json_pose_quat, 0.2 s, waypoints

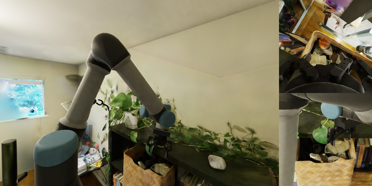R 474 -84 15, -20 0 -98, -52 85 11, 85. Camera -78 -440 413, 73 69 -5, 69 -72 3
{"arm": {"position": [0.474, -0.084, 0.015], "rotation": [0.097, 0.272, -0.957, -0.029], "gripper": 0.085}}

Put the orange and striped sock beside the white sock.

{"arm": {"position": [0.461, -0.068, 0.008], "rotation": [0.101, 0.274, -0.956, -0.029]}}
